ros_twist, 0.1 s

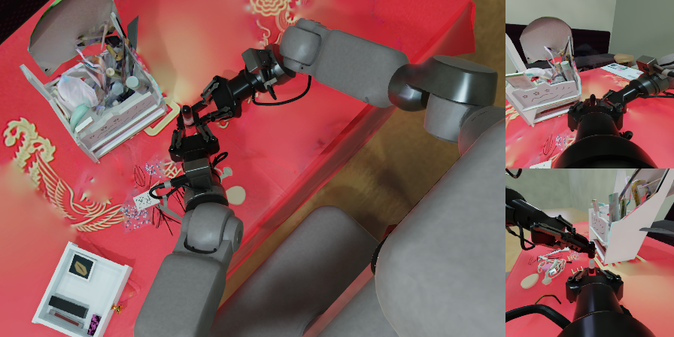R 511 -111 16, 32 78 -53, 92 -38 0, 18. L 510 -112 90, 74 -48 -46, -54 -84 1, 18. Camera 139 88 1353, 15 -16 -98, -72 -69 0

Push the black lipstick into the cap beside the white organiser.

right_twist: {linear: {x: 0.003, y: 0.010, z: 0.008}, angular: {x: 0.00, y: 0.00, z: 0.00}}
right_gripper: {position: 0.000}
left_twist: {linear: {x: -0.006, y: -0.003, z: -0.030}, angular: {x: 0.00, y: 0.00, z: 0.00}}
left_gripper: {position: 0.000}
